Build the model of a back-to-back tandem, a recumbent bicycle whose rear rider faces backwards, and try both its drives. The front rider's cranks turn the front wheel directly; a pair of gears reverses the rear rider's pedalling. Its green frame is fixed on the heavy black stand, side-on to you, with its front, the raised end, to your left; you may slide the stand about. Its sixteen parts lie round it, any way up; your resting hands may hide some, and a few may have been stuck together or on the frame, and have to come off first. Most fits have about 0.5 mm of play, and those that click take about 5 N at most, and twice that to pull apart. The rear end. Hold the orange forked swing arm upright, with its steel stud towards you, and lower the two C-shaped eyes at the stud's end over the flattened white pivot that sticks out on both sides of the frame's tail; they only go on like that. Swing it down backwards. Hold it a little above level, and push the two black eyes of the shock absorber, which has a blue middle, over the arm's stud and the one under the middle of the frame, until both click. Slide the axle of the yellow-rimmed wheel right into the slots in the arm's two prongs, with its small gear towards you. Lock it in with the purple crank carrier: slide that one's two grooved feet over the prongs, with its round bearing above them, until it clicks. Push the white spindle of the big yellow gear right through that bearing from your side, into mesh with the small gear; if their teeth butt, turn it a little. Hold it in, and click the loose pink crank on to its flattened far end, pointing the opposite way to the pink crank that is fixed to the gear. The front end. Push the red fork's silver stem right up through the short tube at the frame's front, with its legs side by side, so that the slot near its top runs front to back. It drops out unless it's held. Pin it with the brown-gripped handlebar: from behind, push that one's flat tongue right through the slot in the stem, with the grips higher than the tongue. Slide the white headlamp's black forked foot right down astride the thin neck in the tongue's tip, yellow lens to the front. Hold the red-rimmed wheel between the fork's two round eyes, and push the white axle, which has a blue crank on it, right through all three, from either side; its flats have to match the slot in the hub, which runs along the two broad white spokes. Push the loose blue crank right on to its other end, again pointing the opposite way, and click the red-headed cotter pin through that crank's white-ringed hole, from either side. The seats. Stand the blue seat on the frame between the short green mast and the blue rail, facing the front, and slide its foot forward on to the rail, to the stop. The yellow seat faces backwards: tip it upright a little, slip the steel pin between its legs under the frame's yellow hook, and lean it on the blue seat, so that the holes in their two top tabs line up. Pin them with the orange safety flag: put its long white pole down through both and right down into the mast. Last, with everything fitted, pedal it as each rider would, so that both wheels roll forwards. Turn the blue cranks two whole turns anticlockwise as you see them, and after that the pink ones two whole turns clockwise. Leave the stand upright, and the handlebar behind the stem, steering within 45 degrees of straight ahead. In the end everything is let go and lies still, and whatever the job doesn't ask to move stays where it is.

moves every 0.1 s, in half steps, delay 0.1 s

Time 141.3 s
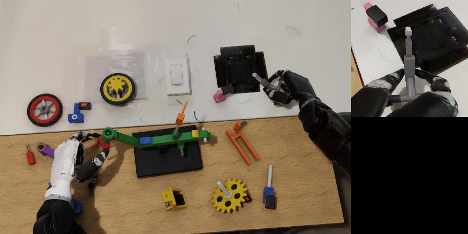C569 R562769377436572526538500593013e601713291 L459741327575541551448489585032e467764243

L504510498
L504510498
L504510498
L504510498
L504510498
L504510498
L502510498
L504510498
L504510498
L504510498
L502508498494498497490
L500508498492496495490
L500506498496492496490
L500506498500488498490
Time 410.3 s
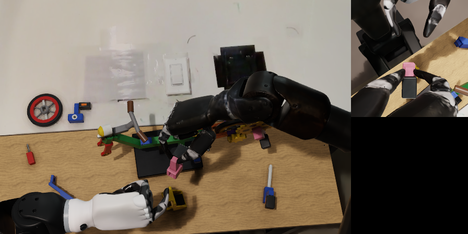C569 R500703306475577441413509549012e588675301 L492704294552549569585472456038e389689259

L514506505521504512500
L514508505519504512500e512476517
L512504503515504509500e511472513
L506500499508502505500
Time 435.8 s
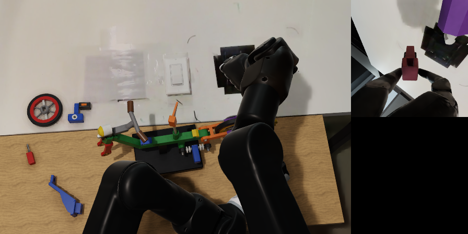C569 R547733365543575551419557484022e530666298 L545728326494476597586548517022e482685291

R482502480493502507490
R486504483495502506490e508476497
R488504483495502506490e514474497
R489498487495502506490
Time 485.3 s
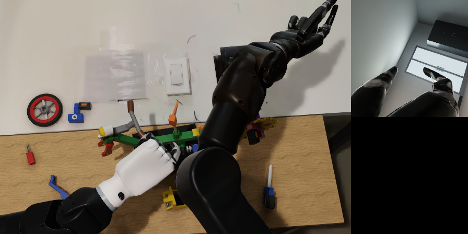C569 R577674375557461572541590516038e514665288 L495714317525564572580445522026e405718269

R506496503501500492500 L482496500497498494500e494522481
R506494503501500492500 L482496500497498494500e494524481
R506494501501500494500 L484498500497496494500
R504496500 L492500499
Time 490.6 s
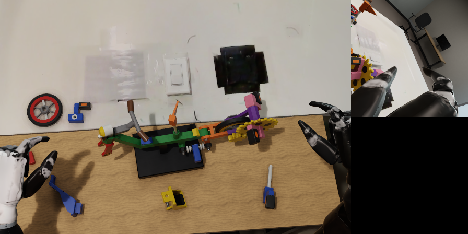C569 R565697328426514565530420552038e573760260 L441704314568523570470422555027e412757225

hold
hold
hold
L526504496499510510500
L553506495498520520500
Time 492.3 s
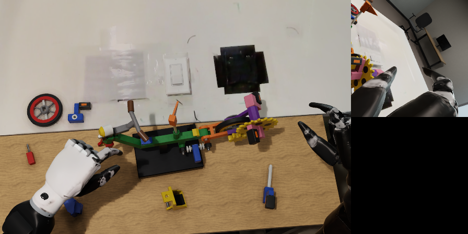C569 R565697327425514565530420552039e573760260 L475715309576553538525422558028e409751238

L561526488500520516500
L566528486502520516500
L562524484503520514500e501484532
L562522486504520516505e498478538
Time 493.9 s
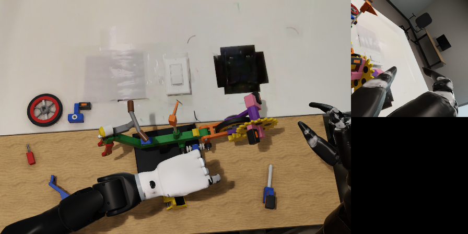C569 R565697327425514565530420552039e573760260 L523736303554583515581444519030e425736272

L569528496508518517500
L571530491506518517500e551452553
L569534492504516516500e549444551
L563538496506516519500
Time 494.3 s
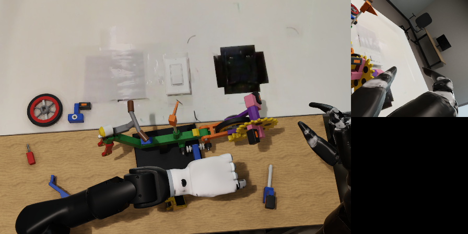C569 R565697327425514565530420552039e573760260 L534742302547588513587452509030e434731279

L563538496506516517500
L561542492506516517500
L555544491505514514500e559458530
L545538492505512513500e550452527
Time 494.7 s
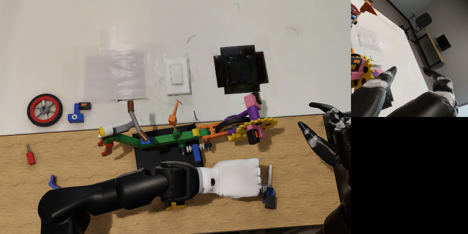C569 R565697327425514565530420552039e573760260 L547751301537592512593463497030e447724286

L532532499507510513500
L520516500503506506500
L518514498502504504500
L516516500502504504500e523464514
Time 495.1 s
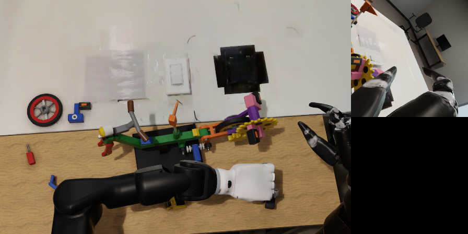C569 R565697327425514565530420552039e573760260 L552755302532594513595469493030e454718289

L516518498502506504500e525458516
L510514505505504507500
L510512503504502504500
L512512499502502504500
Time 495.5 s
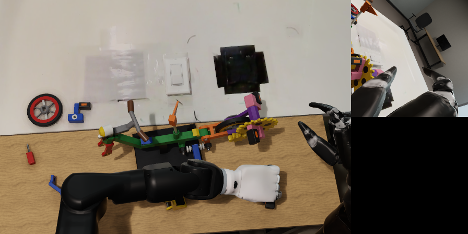C569 R565697327425514565530420552039e573760260 L554758302530594514595472489030e457714291

L512512497502504504500e521474508
L512510499e521470508
L506506503
hold
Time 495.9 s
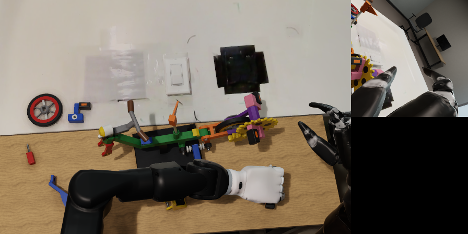C569 R565697327425514565530420552039e573760260 L556760302528595514596474487030e460711292

hold
hold
hold
L506514501
L508524501
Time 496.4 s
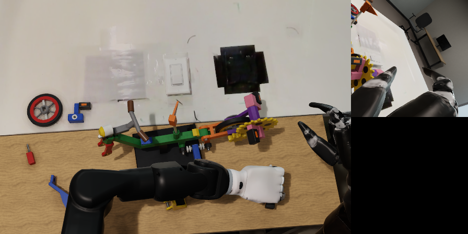C569 R565697327425514565530420552039e573760260 L556761302528595515596474487030e461711292

L508526499
L506526499e514498499
L504522500e514492501
L502520502
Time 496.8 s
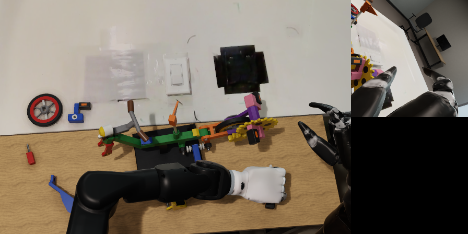C569 R565697327425514565530420552039e573760260 L558766302528595514596474487030e464712291

L504514502
L504512502
L504516500
L502512500
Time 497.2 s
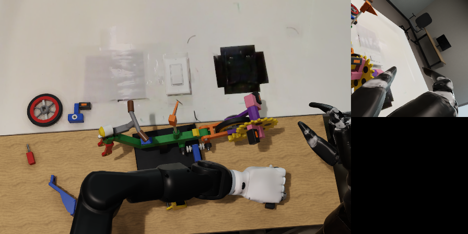C569 R565697327425514565530420552039e573760260 L559767303528595515596474487030e465712291

L500508498500500500466e508490503
L500504498500500500466e506488503
L498504498502502502493
L498502498500502502493
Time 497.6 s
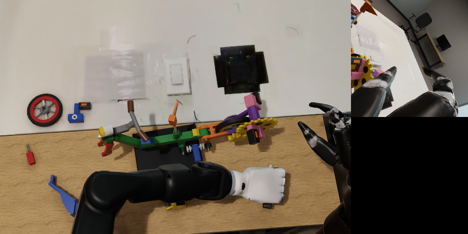C569 R565697327425514565530420552039e573760260 L559769303529595514595473487012e466711291

L498502498500500502493
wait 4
L498474500
L500446500
L490428499501500486493
L476420504502498474493
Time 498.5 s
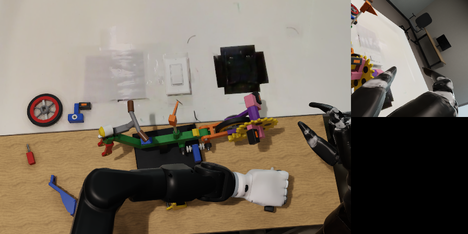C569 R565697327425514565530420552039e574760260 L559762301529595514595472486012e464708292

Re517502490 L468438503500496476493
Re521502488 L462444502500494476493
L456442498498494474493
L454446498496494474493
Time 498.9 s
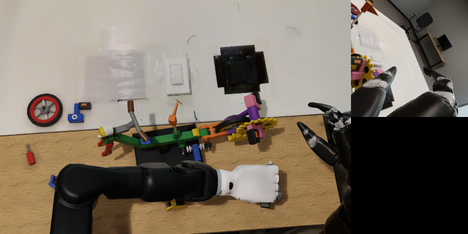C569 R564697327425515565530420552039e575760259 L553751301542589515591459488012e453706293

L446452499496490474493
L440454496497488472493
L442460495496488476493
Re517500492 L438464494498486476493
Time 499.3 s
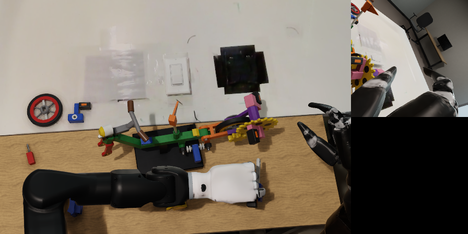C569 R564697327425515565530420552039e576760258 L544742300556581516583444494012e438709290

Re519500490 L435462490501484472493
L443472491498486476493e430550455
L446468493502484476493e437558448
L442458497507480471493
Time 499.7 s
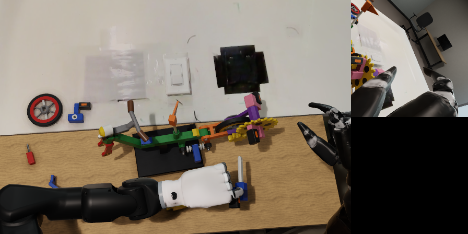C569 R564697327425515565530420552039e578761257 L532734298568569524571430501012e423716282

L458470496502486478493
R479486492504494498500 L459468504506486480493
R457474482511490495500 L455450508512482475493e467562443
R440482472520492496500e481510488 L453442508515480471493e470572433
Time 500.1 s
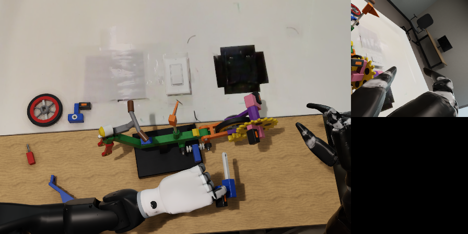C569 R562696326424515564528419552039e577761257 L525727298574559534561421503012e416722275

R435496468528494499500e463522468 L449456513509478473493
R444510473520494500500 L461468510506484480493
R455522468516494501500 L461464510508486481493e490546453
R454522454520494502500 L457460510512486479493e495554447
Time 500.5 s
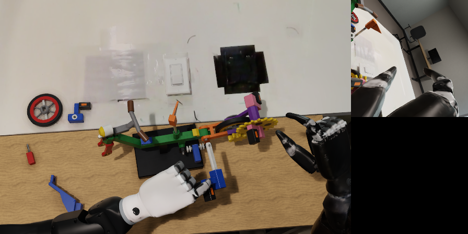C569 R551694320421505562524411538039e573763253 L517719300577544546548412504012e412732266

R456526452518492504500e492522431 L457466512508484477493
R458534454516492503500e507520424 L455468512506484476493
R458546454514494497500 L451464509508486477493
R462546458512494497500 L451466509508486479493e507550446
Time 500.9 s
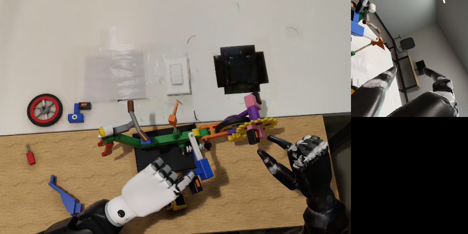C569 R542697310419493558525406524039e570767242 L509712302578530556534406502012e411740258

R451546469511494495500e551500447 L449472509506486478493e516558441
R440544478513496491500 L447476509504486474493
R439538482513496493500 L453482506504490478493
R439524488514496497500e496502498 L471490505503494488493
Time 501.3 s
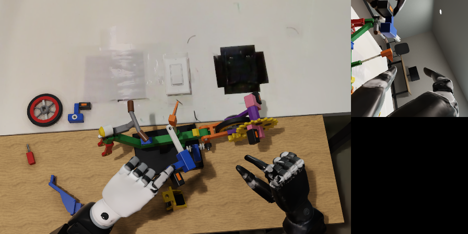C569 R532704304417489555521403513039e576768233 L500706304576516563521402500012e412747249

R441516490512496497500e493500505 L488496503e520528478
R448510493510498499500 L494498501e526530480
R458506496508498499500 L496498502
R472502497e513496513 L496498502
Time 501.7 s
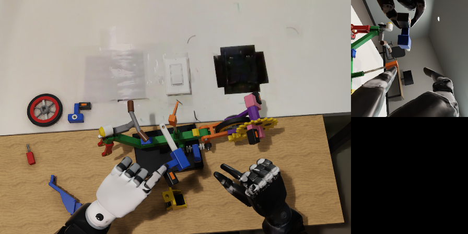C569 R521708302416487553519402505039e574768233 L497705304576512564517401499012e414751246

R476500498504498500500e527494517
R478504498506500497500
R480502498506500499500 Le515514491
R482500500e520492520 Le515516489
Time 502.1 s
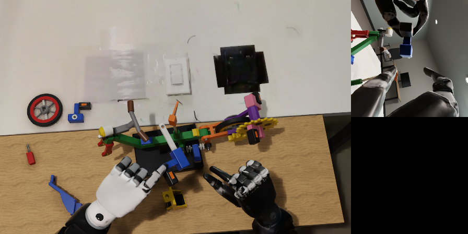C569 R517708301416485551519402502039e576767235 L497705304575512565517401498012e414751245

R482500500504498500500e530490525
R480502496507496495500
R484502500504500496500
R488500501e520492520
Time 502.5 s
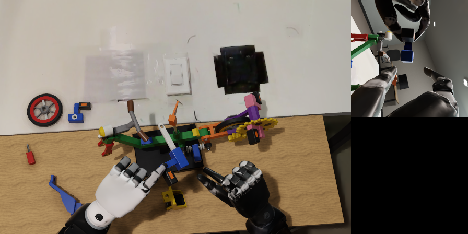C569 R514708300415484550519402500039e578767238 L497704304575512565516401499012e416753245

R494500501e522492518
R494502499
hold
hold
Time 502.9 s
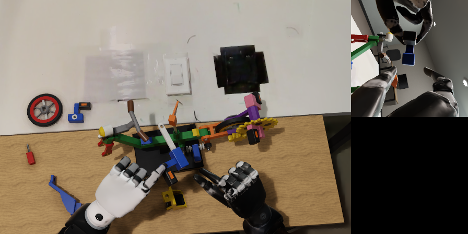C569 R512708300415484550519402500039e580766239 L497704304575512565516401499012e416753244

hold
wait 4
R485500507504500502500
R473500512506502505500
R469500513505502507500
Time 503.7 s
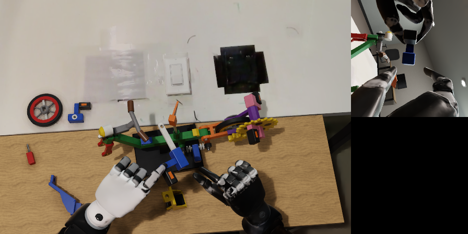C569 R511708301416483551519402498039e579766240 L497704304575512565516401499012e416753244

R473494510503500506500e482498522
R479494510e494496524
R483494506
R492496503
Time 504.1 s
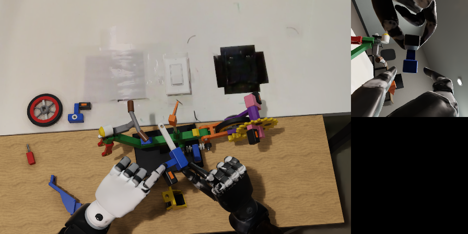C569 R506707304417479551522403496039e575766244 L497704304575512565516401499012e416753244

R492496503
R487496507
R485496509
R487496505
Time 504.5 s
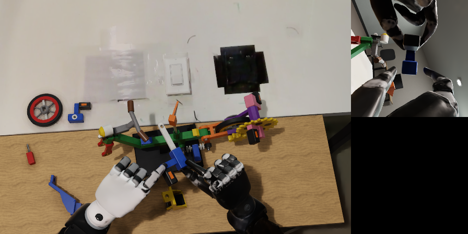C569 R505707305417479551522403496039e574765246 L497704304575512565516401499012e416753244

R492498501500500500460
R496500502500500500460
R498500500500500500485
R498500500500500500485
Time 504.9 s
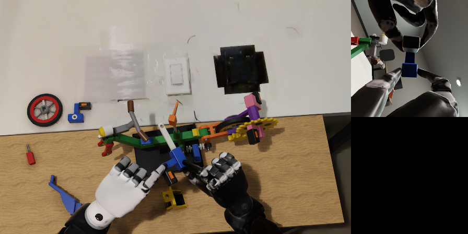C569 R504706305417478551523403496021e573765246 L497704304575512565516401499012e416753244

R498500500498500500485
hold
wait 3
L500500500500500500529
L500500500500500500529
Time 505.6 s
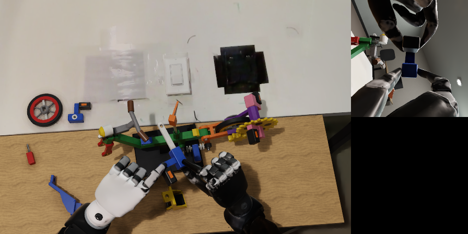C569 R504707305417479551523403496021e573765246 L497705305575512565516401499014e416753244

L500500500500500500516
L500500500500500500505
hold
hold
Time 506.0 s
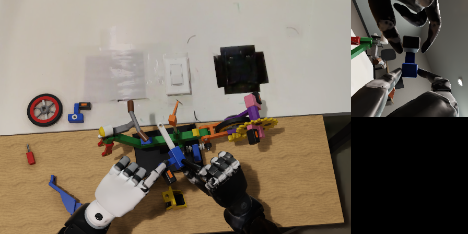C569 R504707305417479551522403497021e573765247 L497705305575512565516401499029e415753244

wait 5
L476502496
L453504490
R512514497501496486490 L430506491494498495500
R524528496501490470490 L424504495489496493500
R532536497500488462490 L422504499481492488500
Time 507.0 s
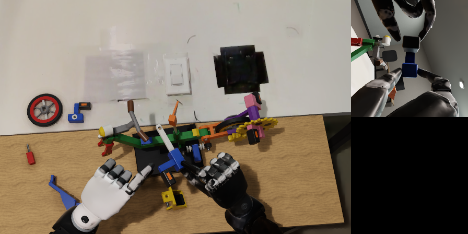C569 R504709304413486547515401498021e578764248 L486705303576512564513401503029e409751238

R536534501500492462490e610454528 L422502501477492484500
R524520500500496476490e582460526 L446504501485494489500
R524524500501496472490 L447504505483492488500
R526532498499494466490 L439504510475490484500
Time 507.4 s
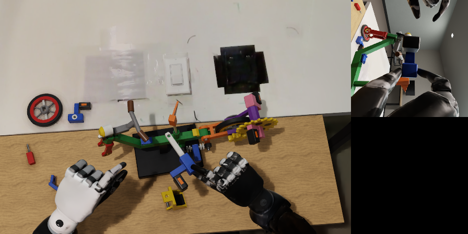C569 R510714304410502544497400500021e594758251 L476705303575512565504401515029e404749231

R534538499498494462490 L434500518473486483500e491502465
R538540500496496459490e589432518 L440498522473486483500e500508474
R538540500496498459490e587426518 L437492526475486484500
R540540502498500460490 L433490530475486484500
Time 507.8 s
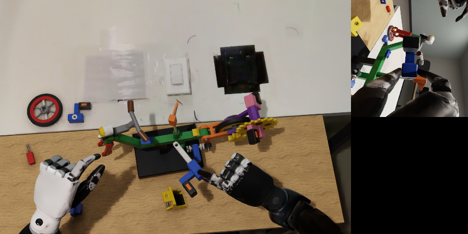C569 R515722303412526539473404503021e607749253 L464705307571516568490406533029e402749225

R530524505500502474490 L454492520485490491500
R528524503500502478490 L452494516487492493500e503504490
R530532499497500472490e547442508 L440496518479494488500e501504488
R526528498496500476490e543442512 L442494515485492489500
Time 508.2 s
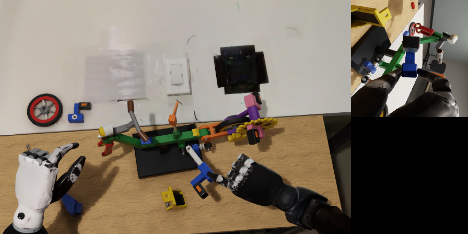C569 R520728303419543539455411505021e616740254 L453704312569520570480413545029e400748224

R536528503499502470490 L443498513485494489500
R542534504499504464490 L435502512479496486500
R546536500500504462490 L451502509486494495500
R548538499500504462490 L478502504e506508497
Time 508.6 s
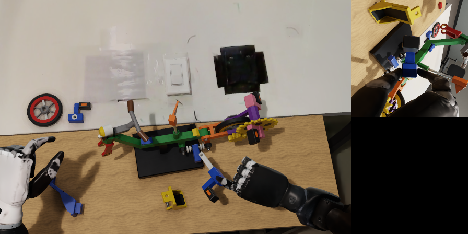C569 R528737303433563539435425509021e625728255 L441703314568522570471421553029e399747222

R546536498502506460490e534434503 L496502502e516516501
R545534496504504460490e529434507
R544526500508502461490
R540522506510504461490
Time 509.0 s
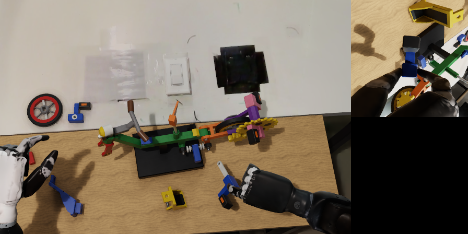C569 R535745301450577539419442511021e630720256 L441703315568523570471421555029e399747222

R533522509510502463490
R525522510510500463490 Le516516503
R522526526512500463490e492470537 Le520518504
R517526536513498465490e486474547
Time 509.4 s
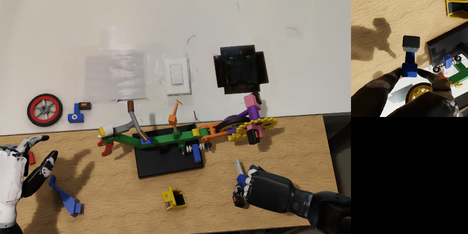C569 R542752303476586545405469509021e630714259 L441703315568523570471421554029e400748222

R516526548513500467490
R511522551513502473490
R504520545510500481490
R500514526505500488490e485480533 Le518514504
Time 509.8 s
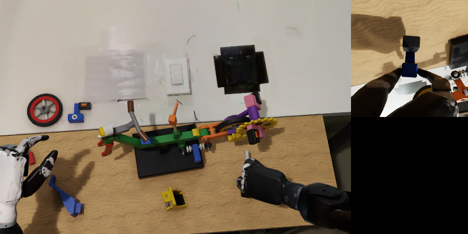C569 R545758311493586551401488508021e627711266 L441703315568523570471421554029e401749222

R502512524503502490490e487474531 Le520516504
R505506529505500488490
R505502533507502491490
R504504524505502492490
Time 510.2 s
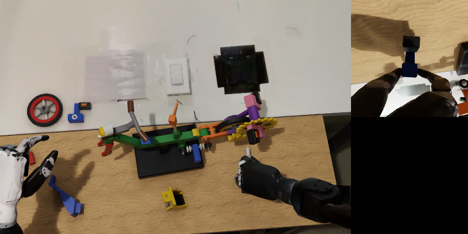C569 R546761315500585552401494509021e625709271 L441703315568523570471422555029e403751223

R502508516503500494490e490484519
R502508516503500494490e492480519 Le518514506
R504502520505502492490 Le520514506
R502498524507502495490
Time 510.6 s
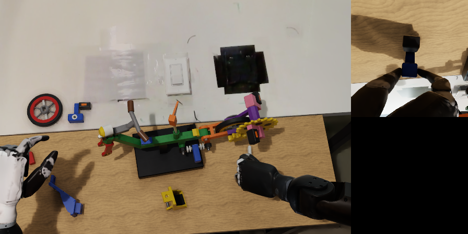C569 R547764316504585552400499509021e623708273 L441704314568523570471422555029e404752223

R500498516
R501500510
R501498506e497488508
R499498506e497488508
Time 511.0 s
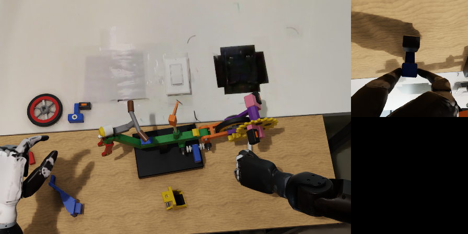C569 R547764317505584553400500509021e623707274 L441704314568523570471422555029e405752223

R501494508
R499494506
R502498504
hold
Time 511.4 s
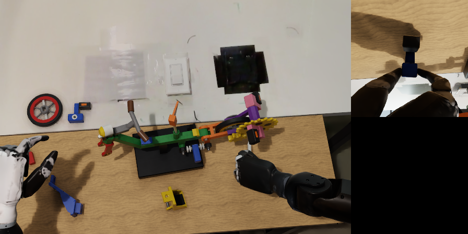C569 R547764318505584553400500509021e622707275 L441704314568523570471422555029e406753223

hold
hold
hold
hold
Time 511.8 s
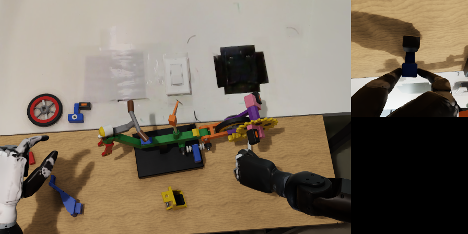C569 R547764318505584554400500509021e622707275 L441704314568523570471422555029e406753223

hold
R500510500
R500520500
R500526498
R501530494
R501522494496500500529
